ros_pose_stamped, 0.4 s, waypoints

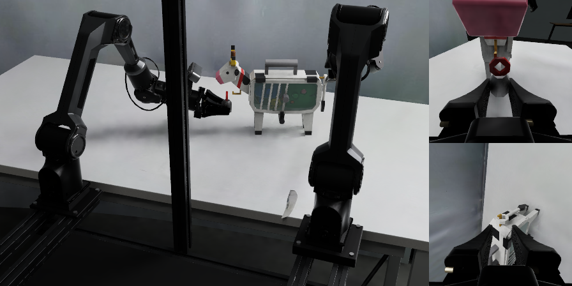R 449 -239 189, 63 36 -69, -68 -18 -71, 31. L 407 33 74, 23 -95 -23, -97 -24 1, 28. Camera -943 -322 740, 84 24 -49, 27 -96 0
right_pose: {position: {x: 0.4489, y: -0.2390, z: 0.1887}, orientation: {x: -0.750, y: 0.532, z: -0.166, w: 0.356}}
right_gripper: {position: 0.0308}
left_pose: {position: {x: 0.4066, y: 0.0329, z: 0.0741}, orientation: {x: 0.620, y: -0.482, z: 0.483, w: 0.387}}
left_gripper: {position: 0.0278}

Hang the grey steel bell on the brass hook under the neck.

right_pose: {position: {x: 0.4491, y: -0.2390, z: 0.1889}, orientation: {x: -0.750, y: 0.532, z: -0.166, w: 0.356}}
right_gripper: {position: 0.0300}
left_pose: {position: {x: 0.4124, y: 0.0297, z: 0.0819}, orientation: {x: 0.617, y: -0.478, z: 0.493, w: 0.385}}
left_gripper: {position: 0.0000}
